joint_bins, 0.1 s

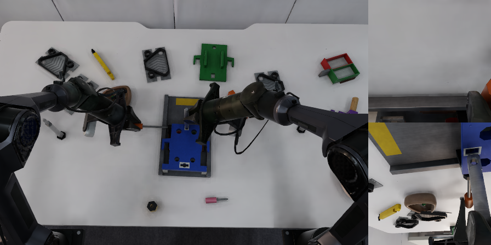R joints 29 107 -58 63 30 79, 318 -18 126, 17 64 -75, -97 25 0, 11. L joints -9 119 -60 -50 42 -57, 327 140 50, -3 -51 -86, 100 -5 -1, 16. Camera -1 1 858, 38 0 -92, -1 -100 0

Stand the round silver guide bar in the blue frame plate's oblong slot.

128 129 128 129 128 126 0 128 128 128 128 128 128 0
